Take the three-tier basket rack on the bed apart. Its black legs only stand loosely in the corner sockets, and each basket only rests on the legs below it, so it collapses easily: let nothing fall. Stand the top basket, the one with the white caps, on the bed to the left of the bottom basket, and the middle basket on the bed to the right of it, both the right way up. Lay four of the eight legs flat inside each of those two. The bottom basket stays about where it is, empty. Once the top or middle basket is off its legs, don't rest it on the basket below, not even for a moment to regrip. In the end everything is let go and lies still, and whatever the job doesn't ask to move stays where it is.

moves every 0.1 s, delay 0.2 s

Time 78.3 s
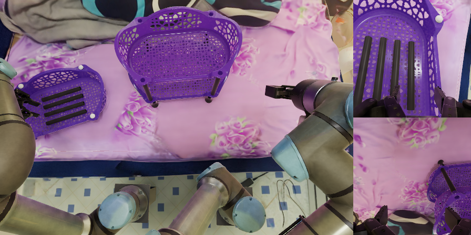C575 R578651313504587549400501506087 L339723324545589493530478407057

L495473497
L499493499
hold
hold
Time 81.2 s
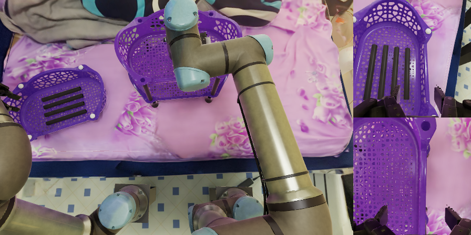C575 R501678347499599514508514401087 L335705323545589493530478407057

R500506500500500500477
R500512500500500500477
R500517499500500500477
R500517499500500500492
R500518499
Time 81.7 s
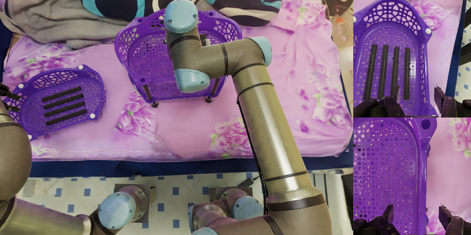C575 R501680347499599514508514401068 L335705323545589493530478407057

R500517500
R500518500
R500518500
R500513499
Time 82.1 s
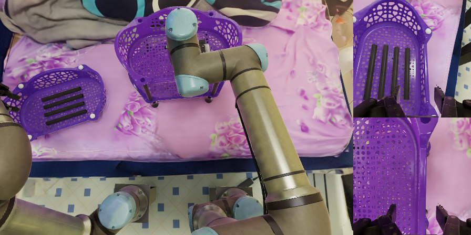C575 R501686347499599514508514401064 L335705323545589493530478407057

R500513499499500500476
R500514499499500500476
R500518500499500500476
R501517500500500500492
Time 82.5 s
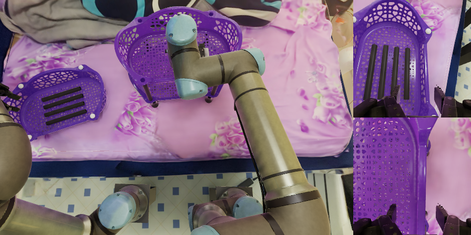C575 R501691346498599514508514401056 L335705323545589493530478407057

R501518500
R500518499
R500518499
R500518499
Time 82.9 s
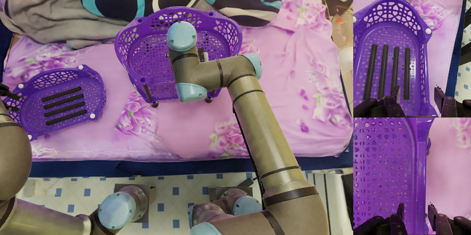C575 R502697346498599514508514401040 L335705323545589493530478407057

R500513499
R500507500499500500460
R500502500500500500460
R500501500500500500460
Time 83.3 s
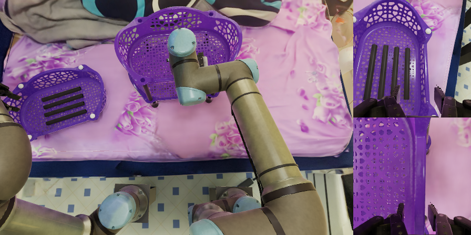C575 R502702346498599514508514401040 L335705323545589493530478407057

R500500500500500499476
R500500500500500499491
R500500500500500500495
R500501500500500500495
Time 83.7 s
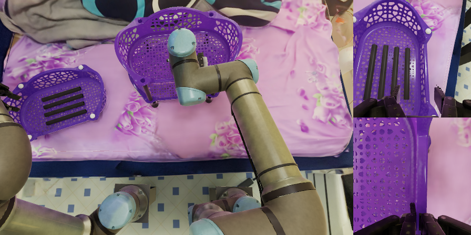C575 R502702346499599514508514401005 L335705323545589493530478407057

R500500500500500500495
hold
hold
hold
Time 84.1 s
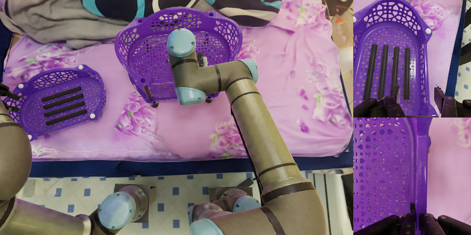C575 R502702346499599514508514401005 L335705323545589493530478407057

hold
R500494500
R500488500
R500483500
R500482500
R500483500
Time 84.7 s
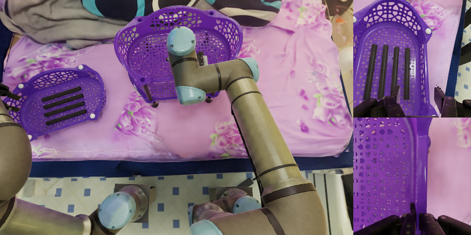C575 R502700346499599514508514401005 L335705323545589493530478407057

R500483500
R500483500
R500482500
R500483500
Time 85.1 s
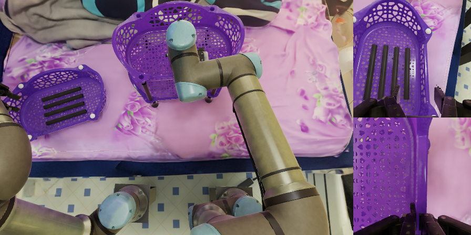C575 R502694346499599514508514401005 L335705323545589493530478407057

R500483500
R500483500
R500482500
R500483500
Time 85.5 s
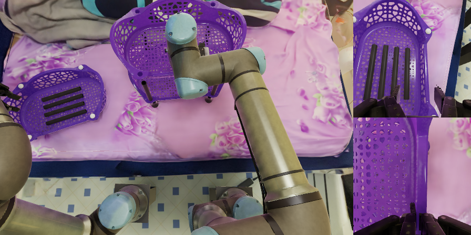C575 R502688346499599514508514401005 L335705323545589493530478407057

R500483500
R500483500
R500482500
R500488500
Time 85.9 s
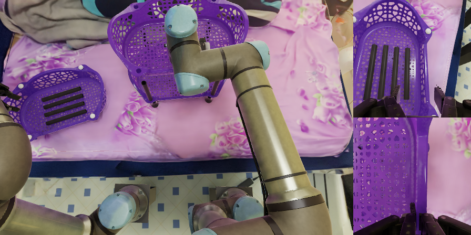C575 R502682346499599514508514401005 L335705323545589493530478407057

R500495500
hold
hold
R509499503500501500495
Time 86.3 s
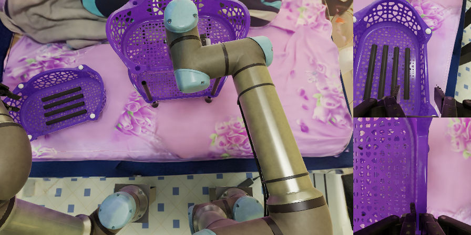C575 R502678346499599514508514401005 L335705323545589493530478407057

R535498512500504500495
R571496521499508500495
R603495523499512500495
R620493518499513500495
R625492509500514500495
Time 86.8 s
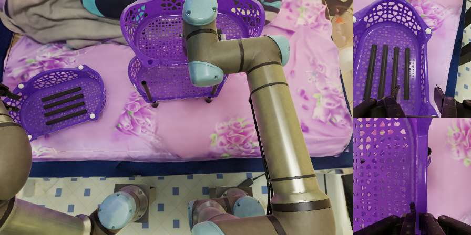C575 R518677351500599513502513401005 L335705323545589493530478407057

R617494500500513500495
R596495493500511500495
R563497492500507500495
R528499495
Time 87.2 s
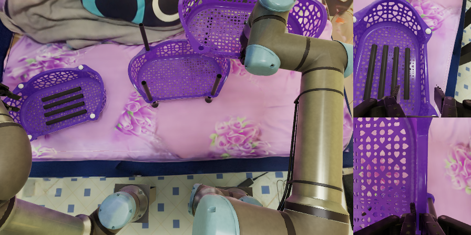C575 R561675354502599513485513402005 L335705323545589493530478407057

R507500498
hold
hold
hold
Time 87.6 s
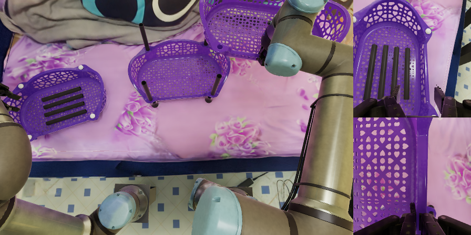C575 R572674352503599513481513403005 L335705323545589493530478407057

hold
R505506500
R519520500500502500495
R539542499500504500495
R557563494500506501495
R569579485500508501495
R574588472500509500495
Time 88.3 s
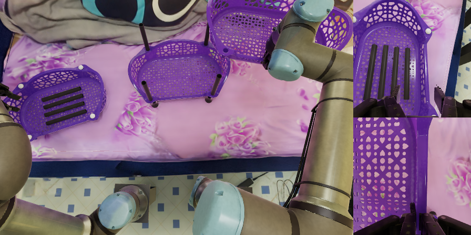C575 R581684352503599513478514403005 L335705323545589493530478407057

R573592460500510500495
R566590449500509500495
R555584443500509500495
R542574441500508500495
